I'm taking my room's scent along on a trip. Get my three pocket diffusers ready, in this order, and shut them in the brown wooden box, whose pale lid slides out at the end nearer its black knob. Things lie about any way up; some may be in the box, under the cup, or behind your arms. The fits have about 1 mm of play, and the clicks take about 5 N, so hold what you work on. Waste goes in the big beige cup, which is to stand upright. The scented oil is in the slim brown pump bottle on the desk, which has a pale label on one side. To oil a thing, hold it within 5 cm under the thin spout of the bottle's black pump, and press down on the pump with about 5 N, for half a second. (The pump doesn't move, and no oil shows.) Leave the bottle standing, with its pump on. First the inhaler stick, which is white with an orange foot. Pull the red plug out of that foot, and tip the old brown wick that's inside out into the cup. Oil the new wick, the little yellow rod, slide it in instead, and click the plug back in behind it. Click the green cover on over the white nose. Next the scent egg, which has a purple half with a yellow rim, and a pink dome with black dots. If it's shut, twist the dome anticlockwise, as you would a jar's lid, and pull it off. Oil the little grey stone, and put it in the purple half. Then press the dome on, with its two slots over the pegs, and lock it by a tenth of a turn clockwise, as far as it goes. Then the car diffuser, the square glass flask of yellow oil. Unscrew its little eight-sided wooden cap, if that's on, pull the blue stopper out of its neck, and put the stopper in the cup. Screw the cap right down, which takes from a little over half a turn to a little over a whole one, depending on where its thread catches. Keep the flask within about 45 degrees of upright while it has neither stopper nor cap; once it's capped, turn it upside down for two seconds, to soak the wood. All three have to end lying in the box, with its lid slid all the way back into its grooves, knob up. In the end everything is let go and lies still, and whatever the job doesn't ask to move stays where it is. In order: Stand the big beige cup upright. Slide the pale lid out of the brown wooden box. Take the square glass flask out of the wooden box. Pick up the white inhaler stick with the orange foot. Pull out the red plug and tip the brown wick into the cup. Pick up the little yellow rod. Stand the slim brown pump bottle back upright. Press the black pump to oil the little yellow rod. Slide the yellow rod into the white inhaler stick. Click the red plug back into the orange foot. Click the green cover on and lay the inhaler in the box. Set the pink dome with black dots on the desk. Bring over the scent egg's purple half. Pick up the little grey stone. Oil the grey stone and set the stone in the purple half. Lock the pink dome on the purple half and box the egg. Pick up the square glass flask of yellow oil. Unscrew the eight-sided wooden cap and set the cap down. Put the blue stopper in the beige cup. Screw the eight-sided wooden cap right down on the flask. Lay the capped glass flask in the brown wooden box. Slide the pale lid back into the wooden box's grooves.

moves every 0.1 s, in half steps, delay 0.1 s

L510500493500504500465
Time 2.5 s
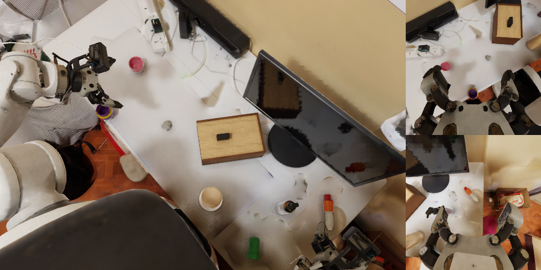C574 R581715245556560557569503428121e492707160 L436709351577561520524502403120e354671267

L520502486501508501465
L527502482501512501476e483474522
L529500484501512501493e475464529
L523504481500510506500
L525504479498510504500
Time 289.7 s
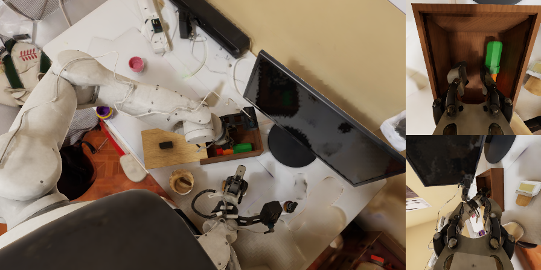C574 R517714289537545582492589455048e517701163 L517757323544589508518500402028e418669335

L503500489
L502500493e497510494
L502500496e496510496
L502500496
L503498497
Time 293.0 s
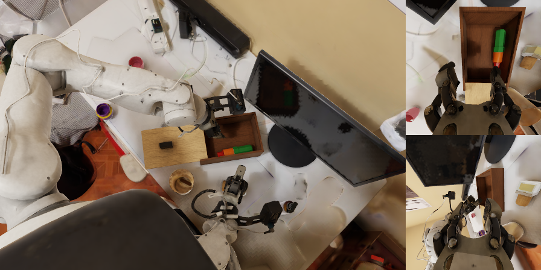C574 R517714289537545582492589455048e517701163 L506739330545589508517500401074e403659339

L478496521
L478496521500498497500
L475496521
L473496521
L474496522
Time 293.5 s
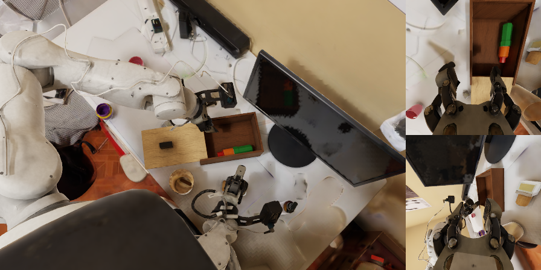C574 R517714289537545582492589455048e517701163 L500738334546589508517500402074e397655339

L475496521
L474496522
L475496521
L477496522
L475496521
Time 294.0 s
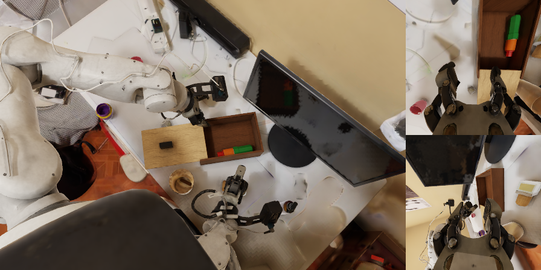C574 R517714289537545582492589455048e517701163 L495737339546589508517500402074e392651339

L475496521
L475496521
L474496522
L474496522
L474496522
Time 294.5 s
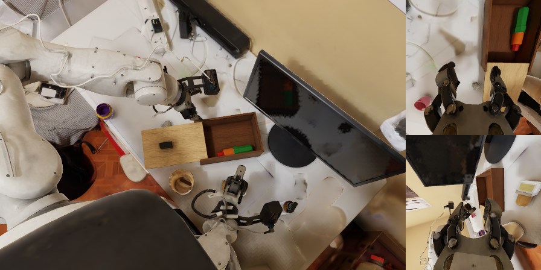C574 R517714289537545582492589455048e517701163 L489736343546589508517500401074e387647338

L475494521
L475494521
L475496521
L475498521
L474500522501500499500
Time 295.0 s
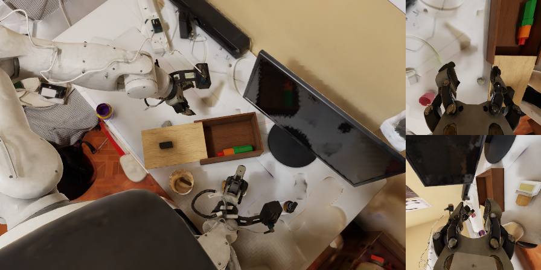C574 R517714289537545582492589455048e517701163 L483735347546588507517499401074e383643337

L471500525
L470502526
L471502525
L473502523
L473502521
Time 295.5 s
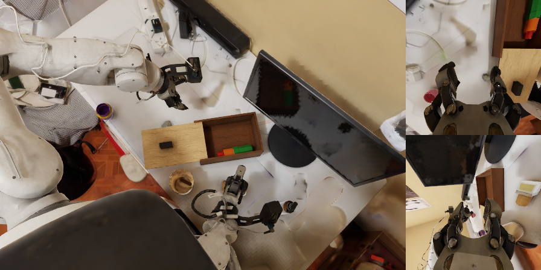C574 R517714289537545582492589455048e517701163 L478734352547588508516500401074e380639336

L471502522
L471504522
L471504525
L471504522
L471504525
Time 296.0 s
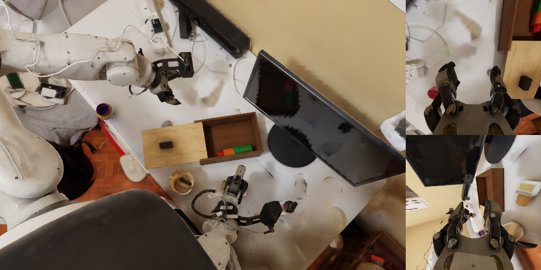C574 R517714289537545582492589455048e517701163 L472735357547588508516500401074e377636335

L470504523500498500500
L470504523
L471506522
L474506522
L473506523
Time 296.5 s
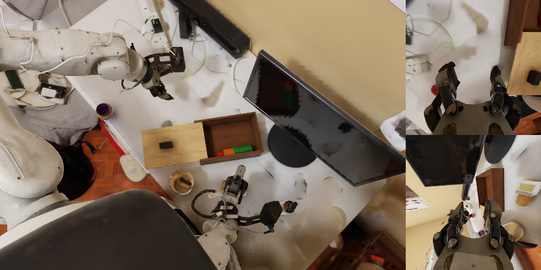C574 R517714289537545582492589455048e517701163 L467735361547588508516500401074e376634334

L470506523
L470508523501498499500
L470508523
L467508523
L470508523
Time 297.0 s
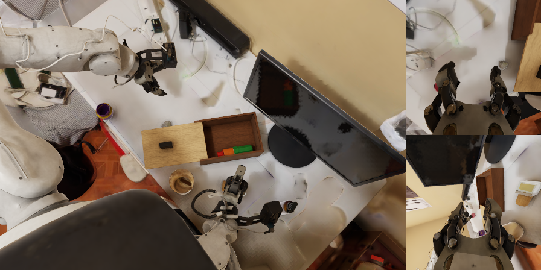C574 R517714289537545582492589455048e517701163 L461737365548587508517500401074e374632333

L473506523
L471506522
L470506523
L470508523
L470508523
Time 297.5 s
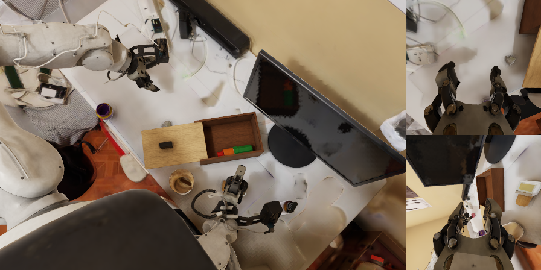C574 R517714289537545582492589455048e517701163 L455738370548587508517500401074e374631332

L470508523
L470508523
L470508523
L470506523
L470506523
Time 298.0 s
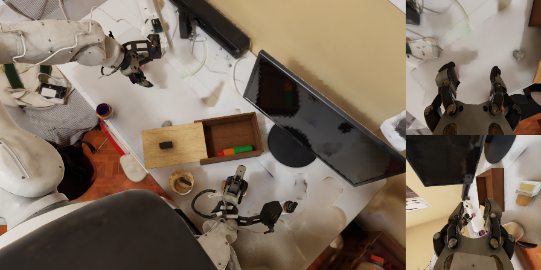C574 R517714289537545582492589455048e517701163 L450740374548587508517500401074e373631332

L470506523
L470508523
L471508522
L471508522
L473508521501498499500
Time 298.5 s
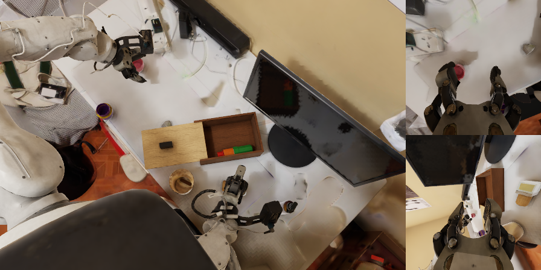C574 R517714289537545582492589455048e517701163 L444741379548587508517500401074e373631332

L473508521
L473508518
L481506512
L484506512
L484506512
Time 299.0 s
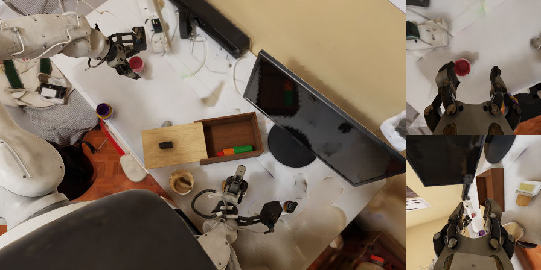C574 R517714289537545582492589455048e517701163 L439743383549587509517500402074e373632332

L480506514
L481504512
L481504512
L484504512
L486504511
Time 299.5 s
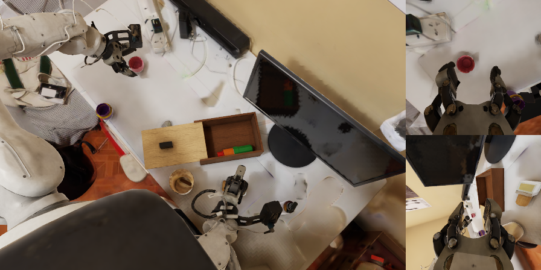C574 R517714289537545582492589455048e517701163 L435744386549587509517500402074e374633333

L487504510
L489504508
L489504508
L489504508
L487504507
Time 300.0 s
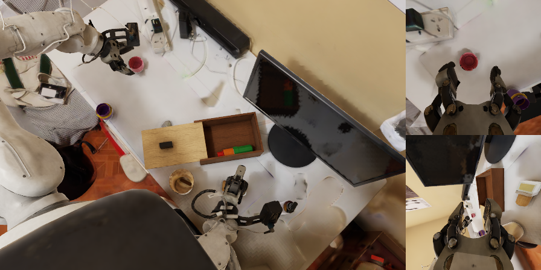C574 R517714289537545582492589455048e517701163 L433744387549587509517500402074e374633333

L487504507
L489502508
L489502508
L490502507
L490504507
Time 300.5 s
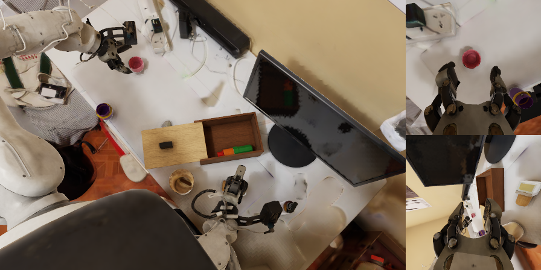C574 R517714289537545582492589455048e517701163 L431745389549587509518500402074e374634333

L489504508
L490502507
L493502504
hold
hold
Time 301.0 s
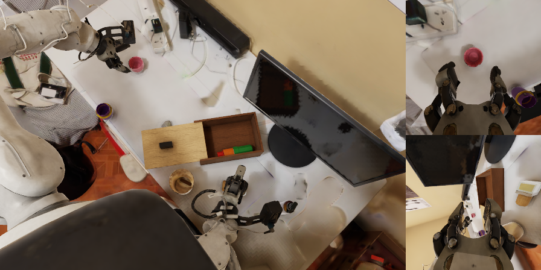C574 R517714289537545582492589455048e517701163 L430745390549587509518500402074e375635333

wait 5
L506508500501498499500
L510518502
L507516499
L507514502
L508514503500498500500
L510516502
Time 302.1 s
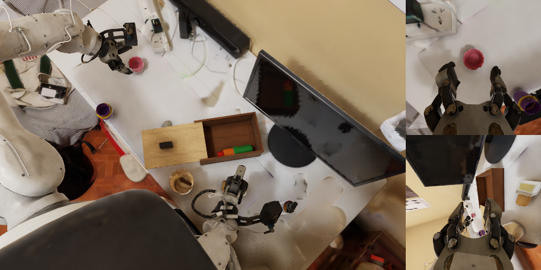C574 R517714289537545582492589455048e517701163 L431749390549586510519501402074e376637334

L508516503500496500500
L506512503
L506512500
L504512502
L504512502
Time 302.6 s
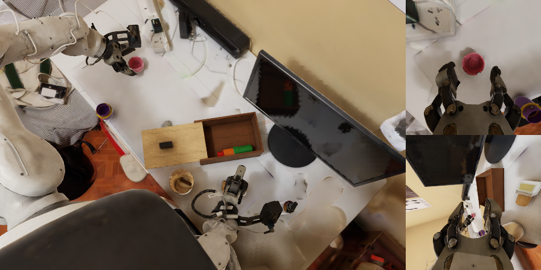C574 R517714289537545582492589455048e517701163 L433752390549586511520501402074e378640334

L504510502
L506508503
L506508503
L503504503
L503504503
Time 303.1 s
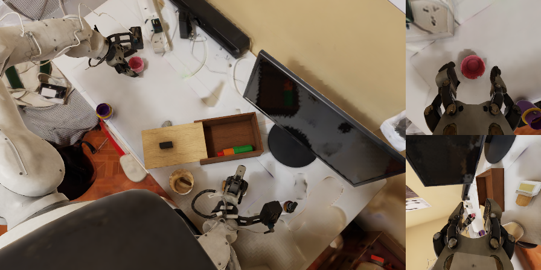C574 R517714289537545582492589455048e517701163 L435754391549586510520500402074e379642335

L504506504
L506508503
L506508503
L506508503
L508508503
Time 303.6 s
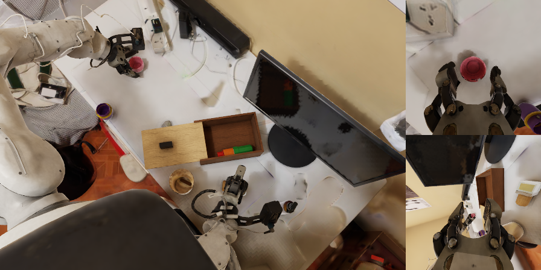C574 R517714289537545582492589455048e517701163 L435756391549587510520500402074e380644335

L508506503
L506502503501500499460
L501498504501500499460
L500498503500500500460
L500500503500500500460
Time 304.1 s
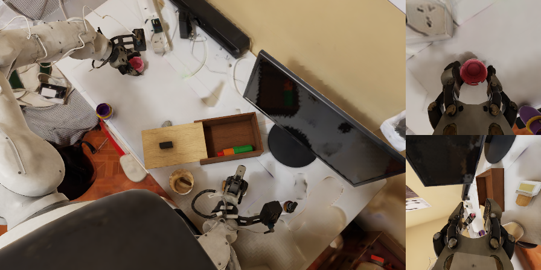C574 R517714289537545582492589455048e517701163 L436758391549586511520500402055e381645335

L501500501500500500460
L501498501501500501460
hold
hold
hold
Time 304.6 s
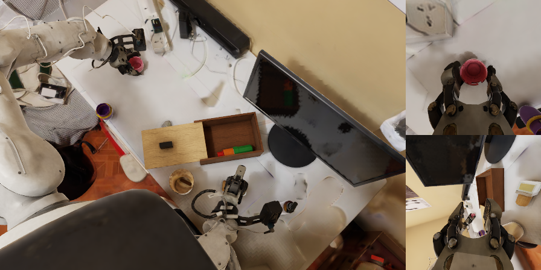C574 R517714289537545582492589455048e517701163 L436758391549587511520501402055e381645335

hold
hold
hold
R497500500501498504527 L501488501
R494500500503498509527 L501476501
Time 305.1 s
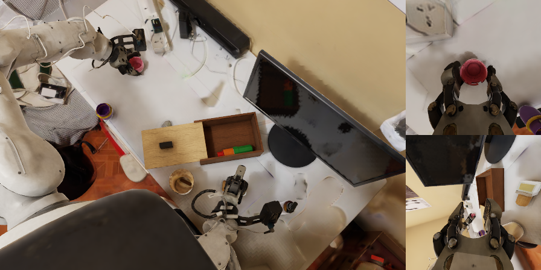C574 R517714289536545582492589455052e517701163 L436757391549587511520501402055e380645335

R496498498504500510517 L501468504
R496500498504500507500 L504474504
R494500500504498510500 L507476496499500496490
R492502500504498513500 L513476488
R494500500504500513500 L514474486496500496490
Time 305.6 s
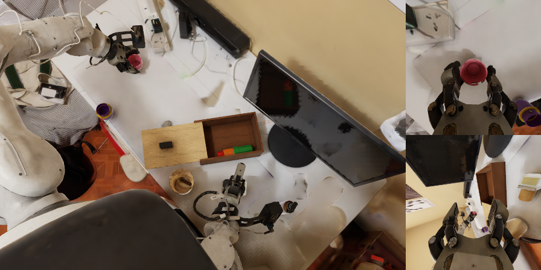C574 R516714289531545584485589458074e517701161 L436752390549587510520500402055e378641335

R493500498504500513500 L514474486494500497490
R493498498505498511500 L513474488494500497490
R493500498505498511500 L513474488
R494502500504500510500 L515480483496500496490
R494500500504500510500 L519486479494502494490
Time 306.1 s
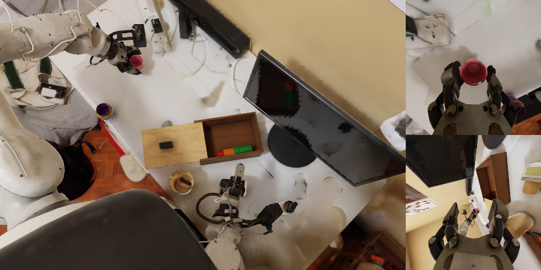C574 R514714289526544586476589461074e516700159 L439746386551586506519496402055e376637334

R494500500504498510500 L519490476493502496490
R496500498504498510500 L520488478493500496490
R496500498503500509500 L519488479494500494490
R494500500503500509500 L519488479494502494490
R493500501504498510500 L517488478493502496490
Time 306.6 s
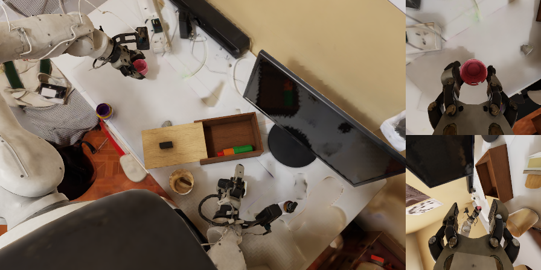C574 R513714289522544587469588463074e516700157 L443744381553585502518490402055e375636334

R494500500504498510500 L519488476493500496490
L513492488
R499502499503500506500 L512492486497500497490
R494500500503500509500 L515490483496500496490
R494502500501500510500 L517488478493502496490
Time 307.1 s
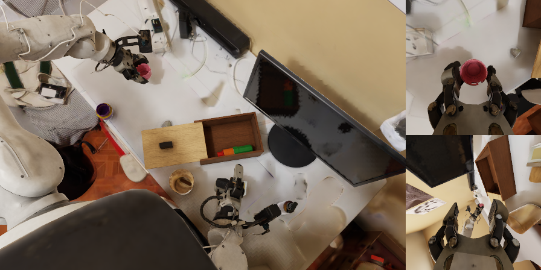C574 R512713290518542589464587466074e515700156 L446743376556583497517485403055e375635333

R494502500504500510500 L517488478493502496490
R496500501504500510500 L519488479493500496490
R496504498503498509500 L519488479493500496490
R497502500503498509500 L520488478496502496490
R496504498503500509500 L519488476496502496490
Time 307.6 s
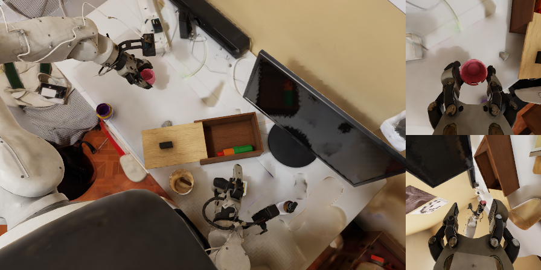C574 R510713290513541590456584468074e514700155 L450740369558581491515478404055e375634333

L512492486
R499504499501500507500 L512492489494500497490
R497504500503500509500 L515490483493500496490
R497504500503500509500 L519488479494500494490
R496504498503498509500 L520488475494500494490
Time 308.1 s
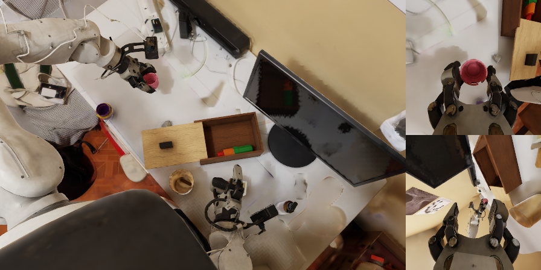C574 R509713290510539591451582470074e514700154 L454739364560579487514474405055e374633333

R496502498503498509500 L519488476493500496490
R496504498501500510500e486504494 L517490478493502496490
R496504498503500511500e486504494 L519490479493502496490
R494502500504500510500 L520488478493500496490
L516492485
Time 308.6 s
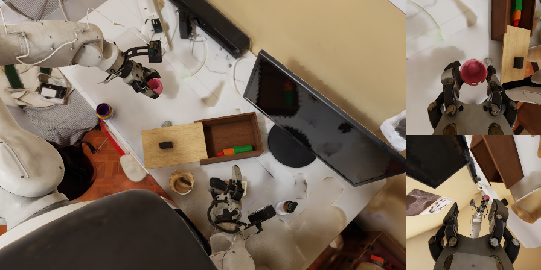C574 R507713290506537593445578472074e512700152 L457736358562576482512468406055e374633333

R499504499501500507500 L513492485497502497490
R497504500503498509500 L516490482496500496490
R497504500503500509500 L520488478493500496490
R497504500503500509500 L519488479493500496490
R496502498504500510500 L520488478494502494490
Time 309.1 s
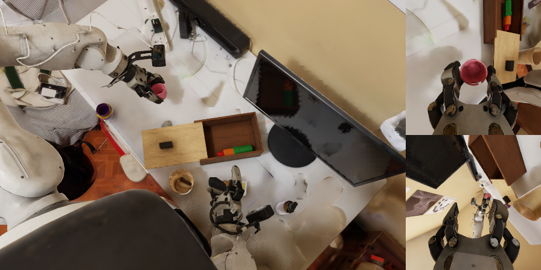C574 R506713290503535594440575474074e511700151 L461735353564574478511463408055e374633333

R496502498504500510500 L520488475494502494490
R496504498501498510500 L520488475493500496490
R497504500501498510500 L520488475493500496490
L514494486
R499504499501500504500 L514494486496502496490
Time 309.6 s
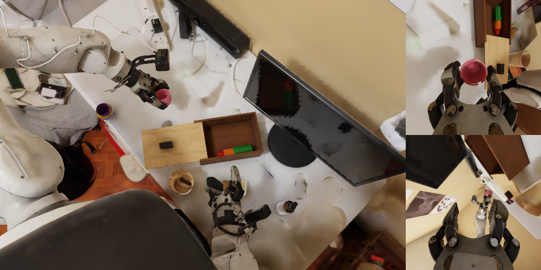C574 R505713290499533594434571475074e510700150 L464733347566571474509458410055e374633333

R496502498504500507500 L517490481493502496490
R496504498504500510500 L522488476493500496490
R496506498501500510500 L523488475494500494490
R497504500503500509500 L520488475493502496490
R496502501504500510500 L520490475493502496490
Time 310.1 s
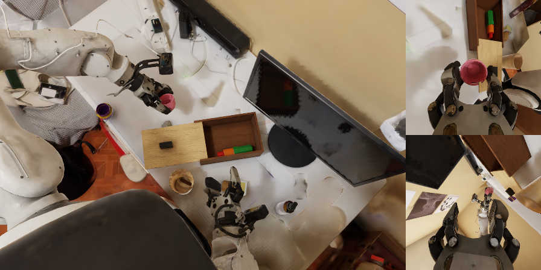C574 R504713290497530595430567477074e510700150 L468731342567567470507454412055e375634333

R494502500504500510500 L520488475493502496490
R494502500503498509500 L522488474492500494490
L514492486496500496490
R500502500500500506500 L514492486496500496490
R497502500503500509500 L517492481493500496490
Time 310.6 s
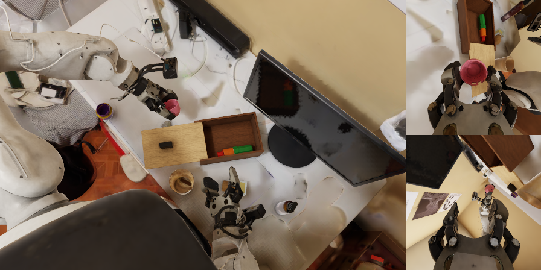C574 R503713290494527596425563478074e509700149 L471729337569564466505449414055e375635333

R494502500504500510500 L522490474493502496490
R494504500504500510500 L519490474493502496490
R496502501504500510500 L520488475493500496490
R497502500501500510500 L520488475493500496490
R496502498503498509500 L520488475494502494490
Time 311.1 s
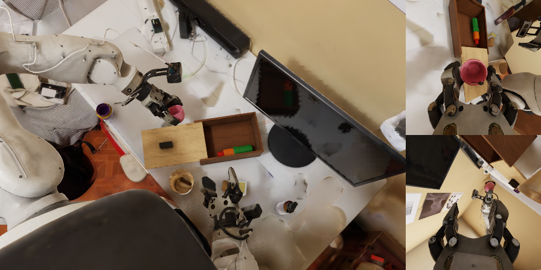C574 R501713290491523597421557479074e508700148 L475727331570560462502444417054e376636334

R494502500504498510500 L520488475494502494490
R497504500501500507500e486504500 L514492486496500496490
R500502500501500507500 L514492486494500497490
R497500500503500509500 L517490481493500496490
R496504501503500509500 L520488475493502496490
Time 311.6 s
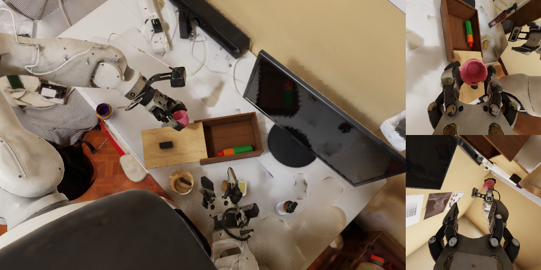C574 R500713290489521597417552479074e506701148 L478725327571557459500441419054e376637334

R494502500503500509500 L520488475493500496490
R494502500504500510500 L522488476493500496490e499518499
R494502500504500510500 L520488475492500494490e500520497
R496504501503500509500 L515494472492500494490
R497502500503498509500 L515496472492502497490
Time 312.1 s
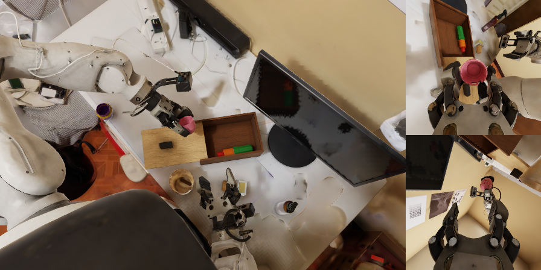C574 R499713290487516598413546480074e504701148 L483722320573551455497436423054e377640334

R499500501501500507500 L512494483
R497502500501500507500 L513492485496500496490
R494502500503500509500 L516490482496500496490
R497502500504500510500 L519490474493500496490
R497502500504500510500 L519490474492500497490
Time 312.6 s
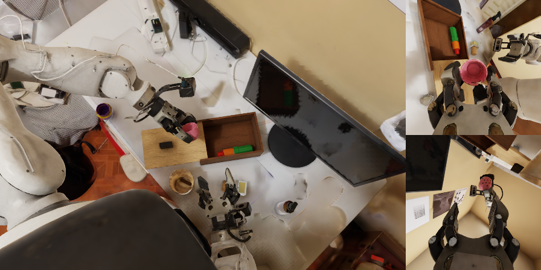C574 R498713290485514598411541481074e503701148 L485721316574548452495433426054e378642334

R497502500503500509500 L520488475493502496490
R494502500503498509500 L519488476493502496490
R494502500504498510500 L519488476492500494490
R496502501504500510500 L519490476493500496490
R497502500501500507500 L513492485
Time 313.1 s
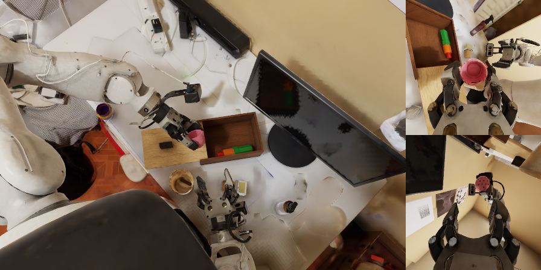C574 R497713290483508598408534481074e502702148 L490719309575542449492429430054e379645335

L510494485494500497490
L513492485494500497490
L513492482494500497490
L512492483494500497490
L513492485
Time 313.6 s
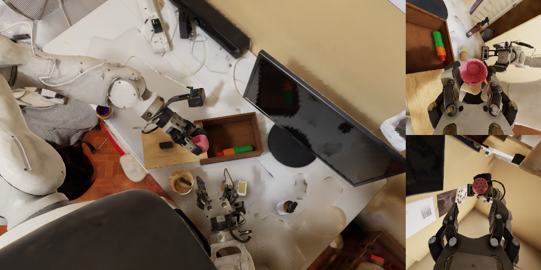C574 R496713290483508598407532481074e502702148 L492718306575539447490427433054e380647335

L512494486496500496490
L510492487
L509496489496500498490
L507496490
L507496490496500498490
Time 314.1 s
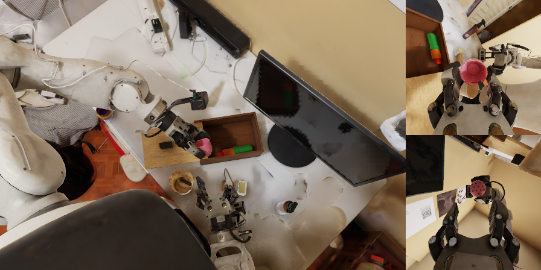C574 R496713290483508598407532481074e502702148 L495716302576536446489425435054e381649335

L509496492
L509496492497500497490
L507496493
L507496493496500498490
L507496490
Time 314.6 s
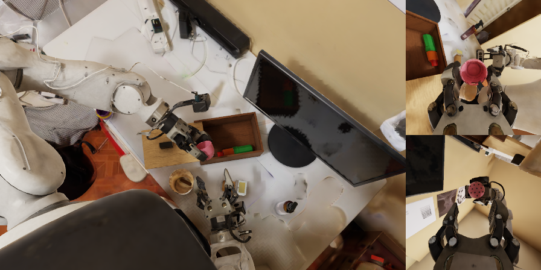C574 R496713290483508598407532481074e502702148 L496715300576534445488424436054e382650335

L507496490
L507496493497500497490
L507496490
L506498494
hold
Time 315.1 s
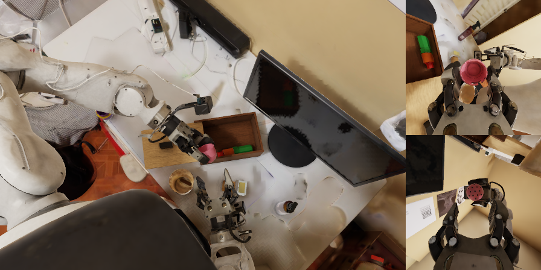C574 R496713290483508598407532481074e502702148 L497715298576532443486423438054e382651335

hold
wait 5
R498502513
R495502524501498499500
R492500535
R492500538503498500500
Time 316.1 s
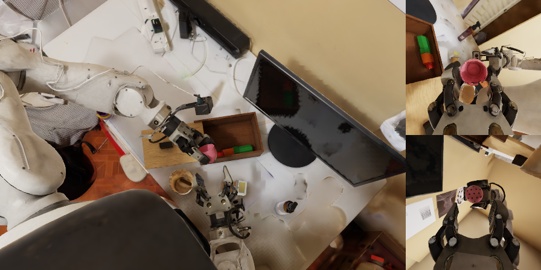C574 R496713293482507598407532481074e501703151 L498715298576532444486423438054e383651335

R495500527
R497500523
R497500523
R494500522
R498500513
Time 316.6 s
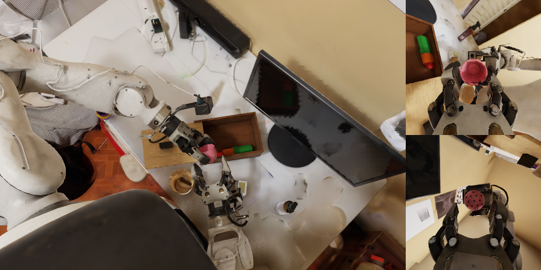C574 R495714299482506598407531481074e501705157 L498715298576532444486423438054e383651335

R498500510
R498500513
R495500515
R497500514
R497500514
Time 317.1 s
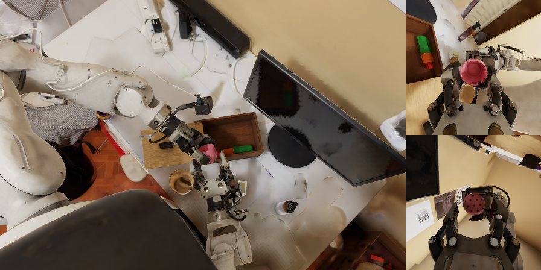C574 R494714302481506598407531480074e500706161 L498715298576532444486423438054e383651335

R500500508500500497460
R500498503501500499460
R501500501500500500460
R500500500500500500460
R500500500500500500460
